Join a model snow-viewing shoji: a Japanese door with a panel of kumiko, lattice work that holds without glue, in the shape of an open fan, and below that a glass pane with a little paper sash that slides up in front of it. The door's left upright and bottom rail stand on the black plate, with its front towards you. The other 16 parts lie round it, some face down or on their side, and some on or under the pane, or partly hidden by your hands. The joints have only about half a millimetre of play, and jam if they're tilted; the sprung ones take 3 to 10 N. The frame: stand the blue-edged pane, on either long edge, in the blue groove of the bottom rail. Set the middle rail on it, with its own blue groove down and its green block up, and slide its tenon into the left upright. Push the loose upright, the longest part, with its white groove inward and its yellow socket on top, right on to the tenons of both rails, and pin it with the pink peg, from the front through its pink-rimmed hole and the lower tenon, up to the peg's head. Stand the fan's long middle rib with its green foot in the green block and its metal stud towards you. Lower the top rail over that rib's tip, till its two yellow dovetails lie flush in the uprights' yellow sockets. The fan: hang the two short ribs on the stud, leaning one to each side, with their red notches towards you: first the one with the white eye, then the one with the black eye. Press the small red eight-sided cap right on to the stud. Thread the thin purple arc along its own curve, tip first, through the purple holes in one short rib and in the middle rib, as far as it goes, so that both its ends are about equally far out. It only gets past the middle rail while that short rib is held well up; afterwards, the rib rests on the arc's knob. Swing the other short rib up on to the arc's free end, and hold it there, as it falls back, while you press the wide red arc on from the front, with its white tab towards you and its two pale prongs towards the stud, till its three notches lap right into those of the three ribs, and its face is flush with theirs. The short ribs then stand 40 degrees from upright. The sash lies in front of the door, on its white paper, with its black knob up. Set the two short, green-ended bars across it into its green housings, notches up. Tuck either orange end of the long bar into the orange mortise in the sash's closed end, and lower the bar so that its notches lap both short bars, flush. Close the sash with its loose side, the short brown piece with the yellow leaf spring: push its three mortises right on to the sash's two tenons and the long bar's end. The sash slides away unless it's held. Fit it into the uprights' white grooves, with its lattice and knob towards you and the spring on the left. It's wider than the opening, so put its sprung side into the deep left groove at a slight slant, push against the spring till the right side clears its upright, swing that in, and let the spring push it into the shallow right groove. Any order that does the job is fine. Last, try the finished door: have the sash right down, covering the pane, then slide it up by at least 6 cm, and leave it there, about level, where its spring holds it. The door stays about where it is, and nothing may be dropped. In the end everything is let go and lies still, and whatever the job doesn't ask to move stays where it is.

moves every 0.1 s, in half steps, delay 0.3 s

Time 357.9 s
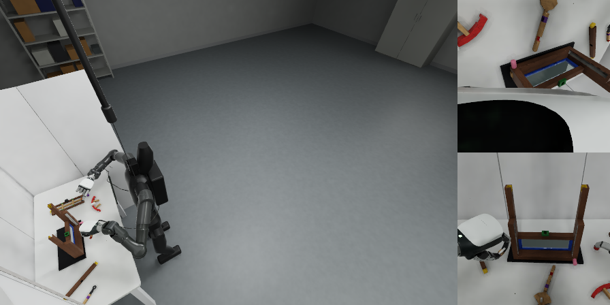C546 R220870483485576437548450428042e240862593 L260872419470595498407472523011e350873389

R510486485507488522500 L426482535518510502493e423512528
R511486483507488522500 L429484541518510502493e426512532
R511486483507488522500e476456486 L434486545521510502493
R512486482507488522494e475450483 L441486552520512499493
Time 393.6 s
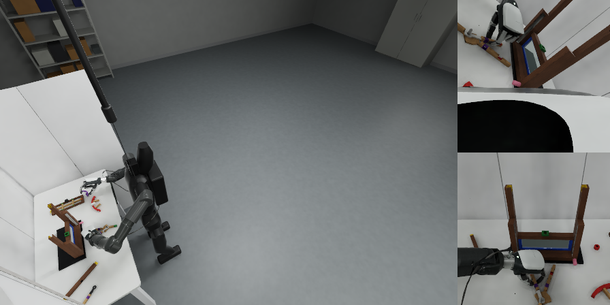C546 R208885504497526404432429482043e279896593 L245923436504600508422498562011e317851389

L500502500498500499514
L500500500500500500505
L501502498
hold
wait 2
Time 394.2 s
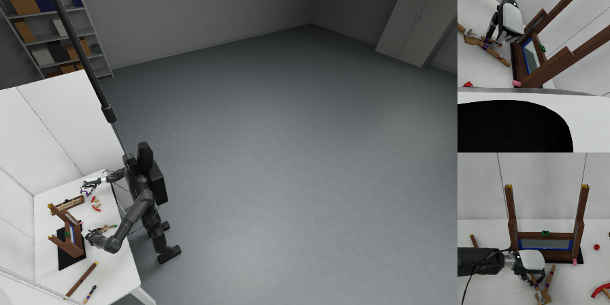C546 R208885504497526404432429482043e279896593 L245923436504600508422499562011e317851389

L501496498500500500516
L501490498500500500516
L499490502502500501511
L499492502502500501505
L500484500
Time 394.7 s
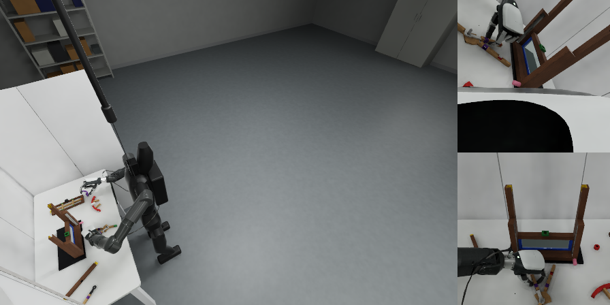C546 R208885504497526404432429482043e279896593 L246923436505600508422499562020e317851389

L499474497
L498454496
L496436495e501448488
L492450497e498458492
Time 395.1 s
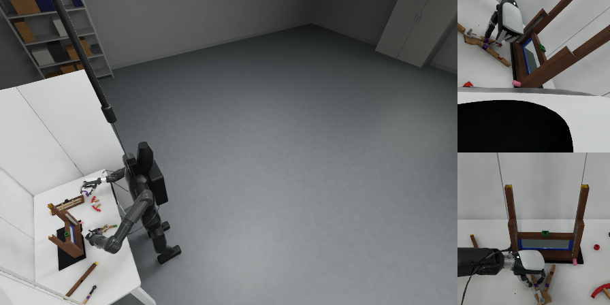C546 R208885504497526404432429482043e279896593 L246922436506599508422499562021e317849389

L489470495
L494486498
L499492502
L499494502
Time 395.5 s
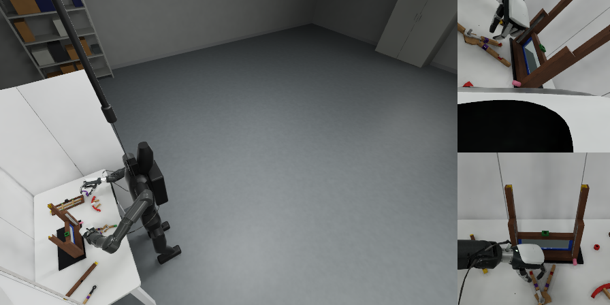C546 R208885504497526404432429482043e279896593 L245915435505600508422499562021e318844387

L498496499
hold
hold
hold
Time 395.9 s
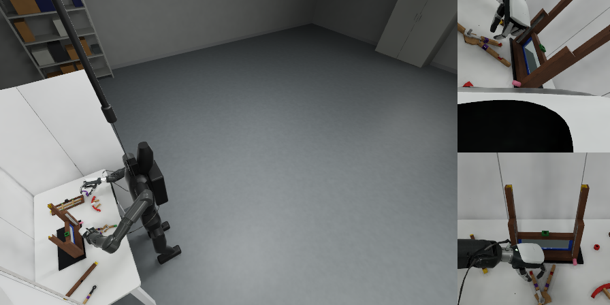C546 R208885504497526404432429482043e279896593 L246915435505600508422499562021e319843386

hold
L511474488498502503500
L522448474498502506500
L532450449495498511500
L535466430491494513500
L538480429492494512500
L536490425491490510505
L537496424489490509505
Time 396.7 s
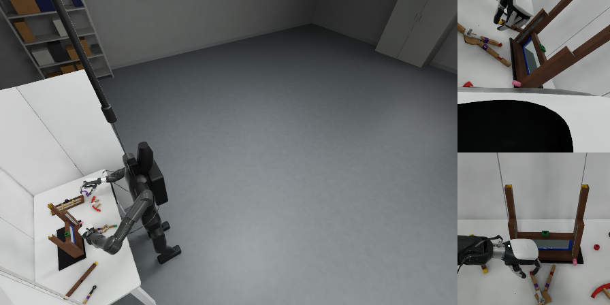C546 R208885504497526404432429482043e279896593 L250906429499600506422495563021e326838383

L535498427489490509500
L533498426487488508500
L531498425486488507500
L529498428486488507500
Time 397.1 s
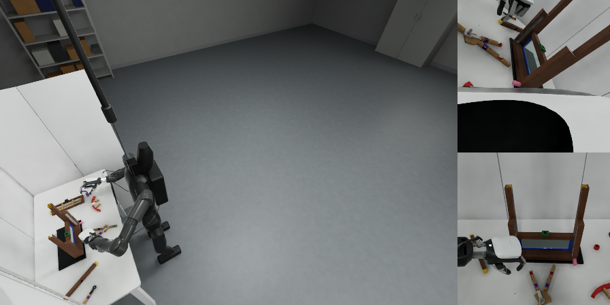C546 R208885504497526404432429482043e279896593 L256904416491600498420494560022e337835379

L527498424486488507505
L527498424484488506505
L527498424484486506500
L526496421483486508500
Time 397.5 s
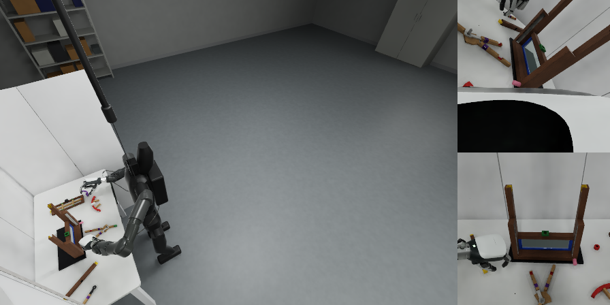C546 R208885504497526404432429482043e279896593 L261903403486598488416495555022e346832378

L526496421481488507500
L526496426482488505500
L524494425484486506500
L524492425482486505500
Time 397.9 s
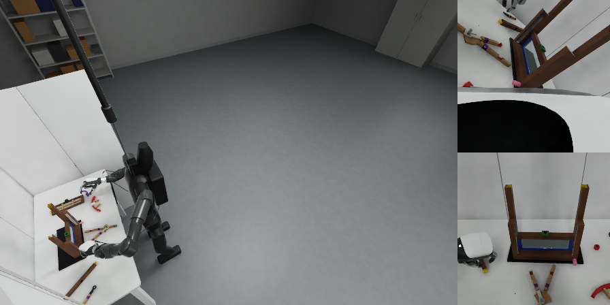C546 R208885504497526404432429482043e279896593 L265902389483595475413497549023e353830377

L524492425482488505500
L523490426481488507505
L523490424479488505505
L523492426479488505500
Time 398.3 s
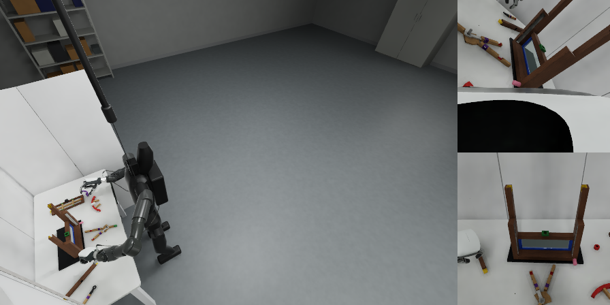C546 R208885504497526404432429482043e279896593 L269900375481591463409498542023e358829377

L520488427479488505500
L520486427478490507500
L518488430479490505500
L519490429477490506500
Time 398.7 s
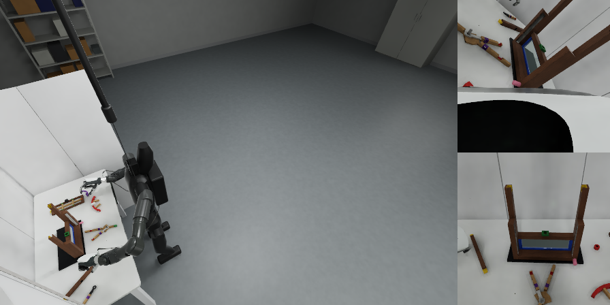C546 R208885504497526404432429482043e279896593 L272897362481584450406500535024e362828377

L516488426474492507500e518520502
L514492440479492505500e516524501
L513502438479492505505
L511510433473494508505
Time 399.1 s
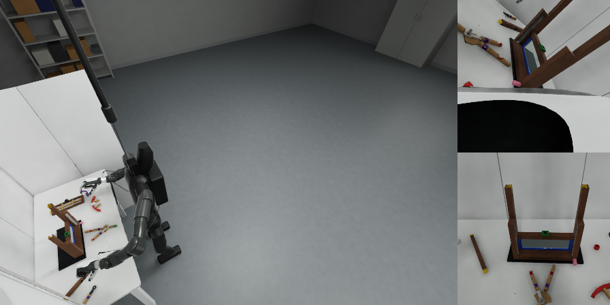C546 R208885504497526404432429482043e279896593 L274893348479573435405500531024e364829377

L498530443470500509500
L487550469474506507500
L485556490483506503500e487572505
L488554504494506501500e497568508
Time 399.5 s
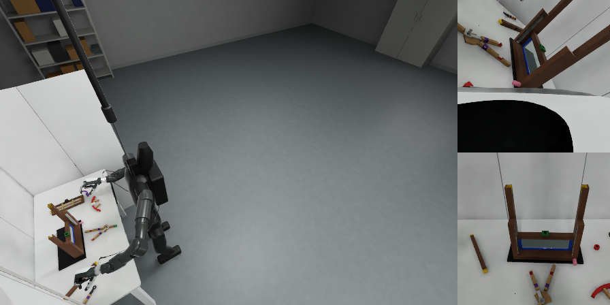C546 R208885504497526404432429482043e279896593 L276891334477558422404499527025e365834378

L499556509
L503554509502502497500
L499542512
L496530509498504499500e504538508
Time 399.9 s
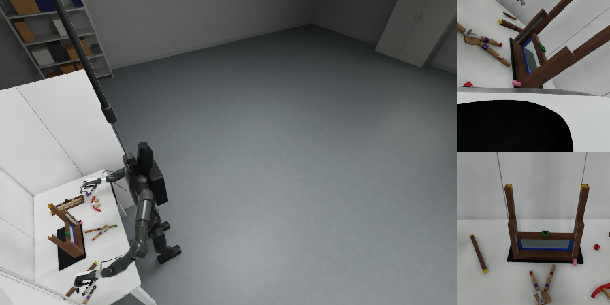C546 R208885504497526404432429482043e279896593 L273897332473550418405498530025e362843378

L494524508e506540509
L502532508
L504538508502502497500
L500530507
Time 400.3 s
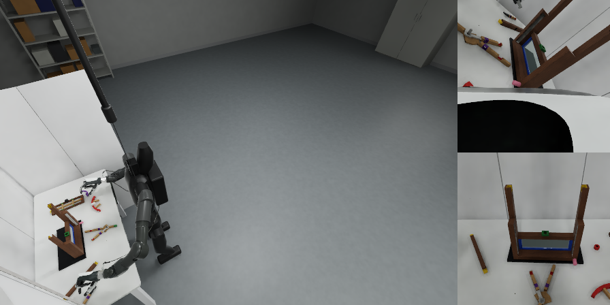C546 R208885504497526404432429482044e279896593 L271901333471548417405498532025e362849379

L498520506e503524507
L498512506e506520506
L503514507
L504514505
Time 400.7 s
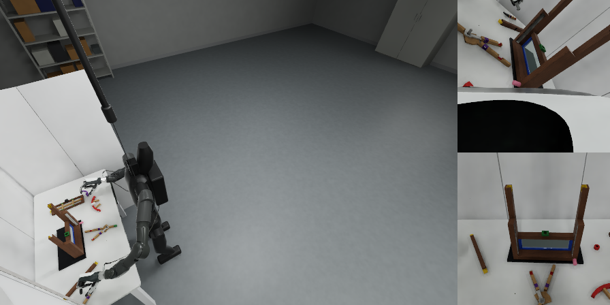C546 R208885504497526404432429482044e279896593 L272905334471549418406500533025e362852380

L503512507
L501510506
L499508504
L499504502
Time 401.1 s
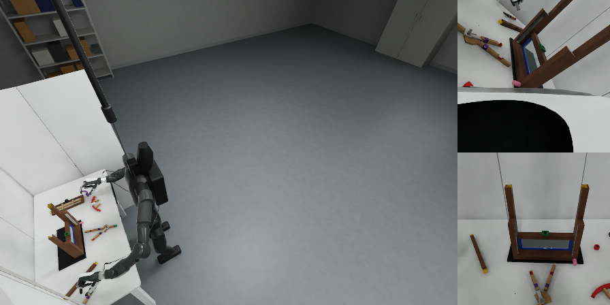C546 R208885504497526404432429482044e279896593 L272905334471549418406499533025e363854381

hold
hold
hold
hold
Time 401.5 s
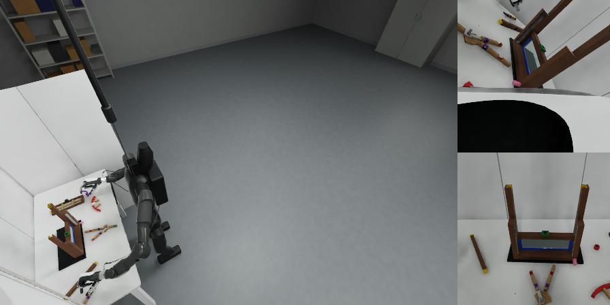C546 R208885504497526404432429482044e279896593 L272906335471550418406499533025e362855381

L497520493
L496540488
L493554486
L492554490
L492538494e480546518
L491530496e485542519
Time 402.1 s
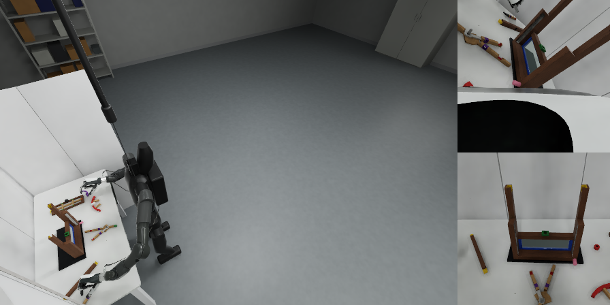C546 R208885504497526404432429482044e279896593 L272912332471550418406500533025e360858382

L495532497
L499532497
L497524501
L496516499
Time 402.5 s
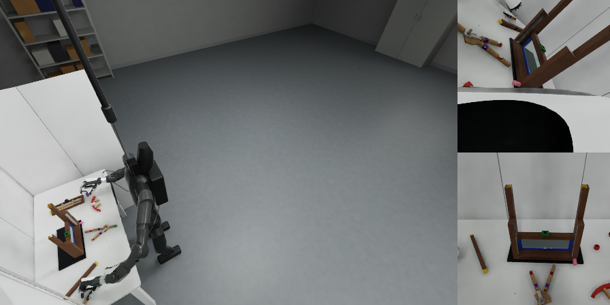C546 R208885504497526404432429482044e279896593 L271917330471549418406499533025e356865384

L495514497
L495510497
L491508496500502500493e485520512
L489506495500502500493e481520514
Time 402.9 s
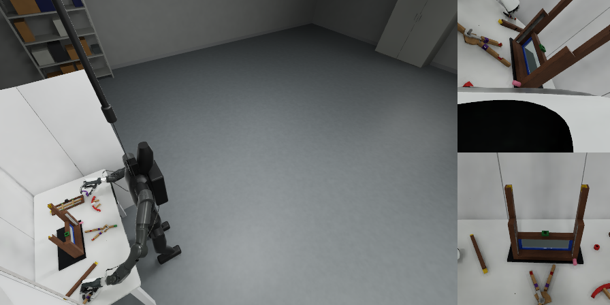C546 R208885504497526404432429482044e279896593 L271922329472550418406500533025e353868386

L492504494
L496506499
L496502502
L496500502
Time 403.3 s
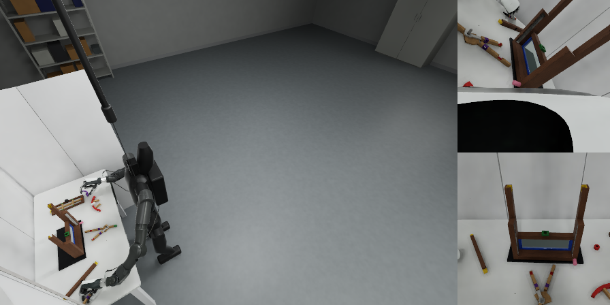C546 R208885504497526404432429482044e279896593 L270923328471550418406500533025e351871387

L496500502
L496500502502500501478
L498500503502500501478
L498500503500500500493
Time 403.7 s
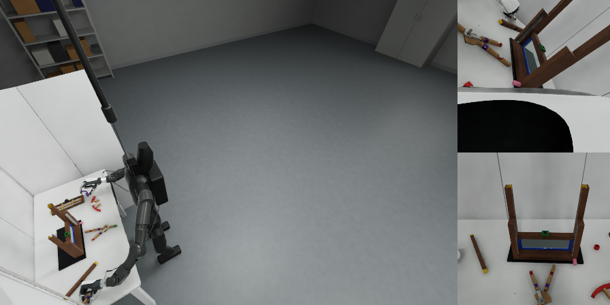C546 R208885504497526404432429482044e279896593 L270923328471550418406500533025e350871388

L499500502500500500493
L497498501499500502493
hold
hold
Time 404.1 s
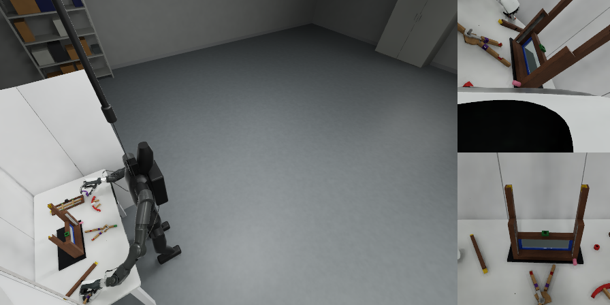C546 R208885504497526404432429482044e279896593 L270923328471550418406500533011e350871388

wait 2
L501484498
L502468497
L493440507497506501493
L493420510496508499493
L479434527492516502493
L468454541488522504493
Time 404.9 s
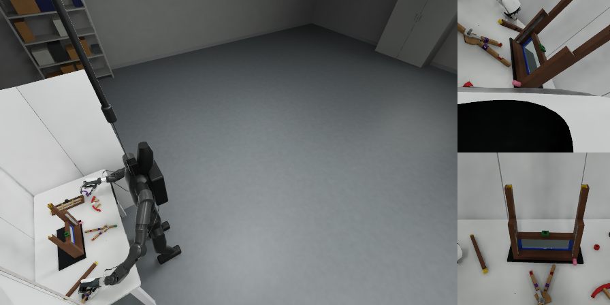C546 R208885504497526404432429482044e279896593 L267919331469550419406499535011e352869386

L465474544491522503493
L460480552491524503493
L456478555489526505493e489512505
L462482549491522506493e490516508
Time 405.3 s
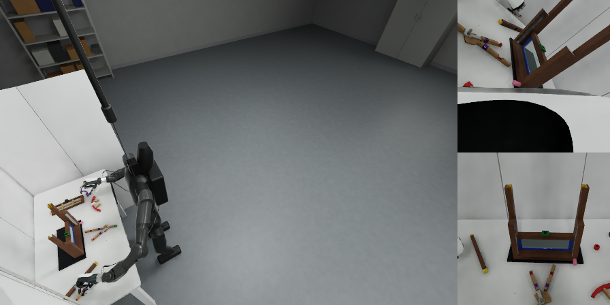C546 R208885504497526404432429482044e279896593 L263911337460546421411501546011e355865384

L464490553494522506493
L466494561491524503493
L470494552492522504493
L469486554492522504493
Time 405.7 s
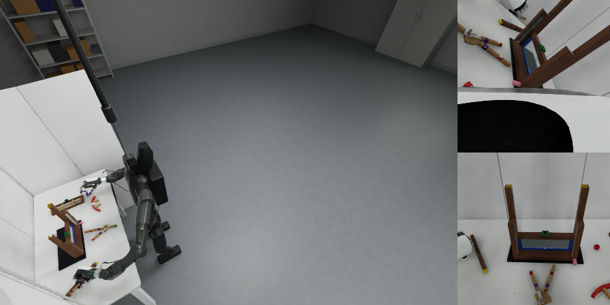C546 R208885504497526404432429482044e279896593 L255908347446539425419502559011e353866385

L465484559489526505493
L471484550489522505493e488514507
L473486554489522505493e489516509
L475490563492524504493
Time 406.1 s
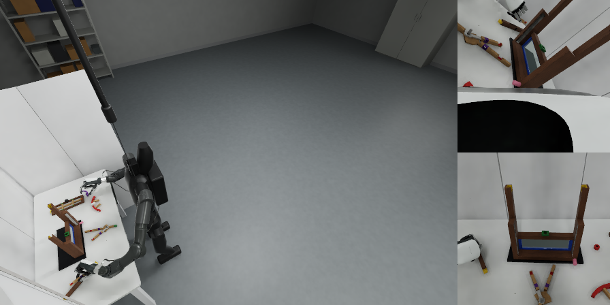C546 R208885504497526404432429482044e279896593 L250908358434535433430505571011e351867386

L482498555494520501493
L487498559494520501493
L491496567493524500493
L492496565493522500493
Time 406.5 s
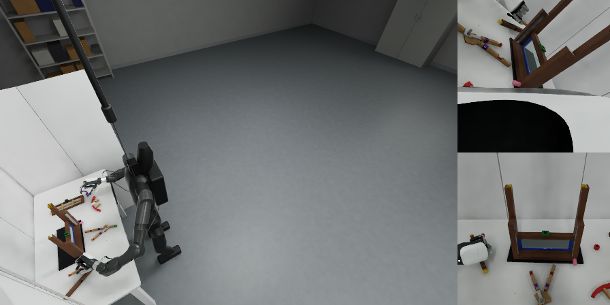C546 R208885504497526404432429482044e279896593 L245907369424530442442509581011e349869386

L505502564499518497493e512516508
L517510564503514495493e523518508
L524518562507510493493
L536530561509508490493
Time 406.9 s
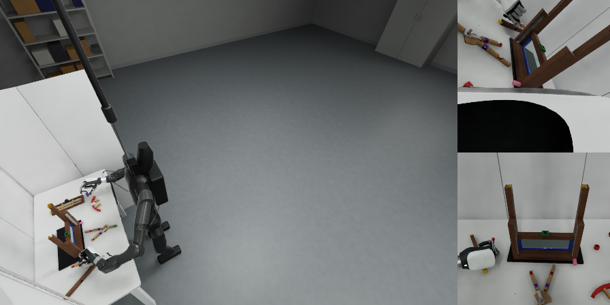C546 R208885504497526404432429482044e279896593 L244906381417528452454513588011e349870387

L541530557509506490493
L545530552509506490493
L547532551513504487493
L547530549513502487493
